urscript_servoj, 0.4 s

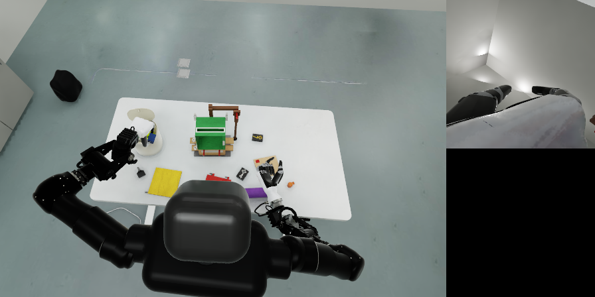R joints 2 -39 36 108 85 38 -3, 392 -251 117, 85 -47 24, 53 77 -34, 27, tips -25 135 201, -32 179 214, -39 127 163, -60 130 156, -82 134 150. L joints -70 61 -11 -97 84 -21 28, 472 296 134, 5 -15 -99, 99 -15 7, 34, tips 28 110 189, 30 181 200, 37 127 148, 58 132 141, 79 136 135. Camera -81 -48 1099, 47 2 -88, 4 -100 -1
servoj([0.0268, -0.6842, 0.6269, 1.8780, 1.4863, 0.6691, -0.0550]) # right
rq_move(180) # right
set_thumb([-0.025, 0.135, 0.201]) # right
set_index([-0.032, 0.179, 0.214]) # right
set_middle([-0.039, 0.127, 0.163]) # right
set_ring([-0.060, 0.130, 0.156]) # right
set_little([-0.082, 0.134, 0.150]) # right
servoj([-1.2262, 1.0712, -0.1901, -1.6996, 1.4649, -0.3713, 0.4945]) # left
rq_move(159) # left
set_thumb([0.028, 0.110, 0.189]) # left
set_index([0.030, 0.181, 0.200]) # left
set_middle([0.037, 0.127, 0.148]) # left
set_ring([0.058, 0.132, 0.141]) # left
set_little([0.079, 0.136, 0.135]) # left

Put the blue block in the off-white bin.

rq_move(171) # right
set_thumb([-0.025, 0.135, 0.200]) # right
set_index([-0.032, 0.178, 0.214]) # right
servoj([-1.2811, 1.0147, -0.1075, -1.7061, 1.7305, -0.4459, 0.5031]) # left
rq_move(197) # left
